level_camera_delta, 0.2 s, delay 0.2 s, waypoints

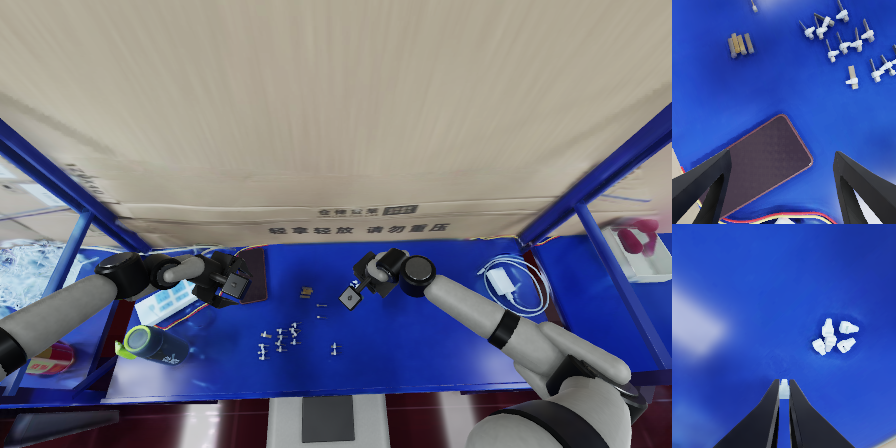R 105 754 259, 0 100 1, -69 0 72, 6. L -213 675 224, 47 88 -2, -38 18 -91, 65. Camera 800, 1 86 51, 100 -1 0

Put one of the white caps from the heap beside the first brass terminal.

R480505457499516500494 L500500501500501500501
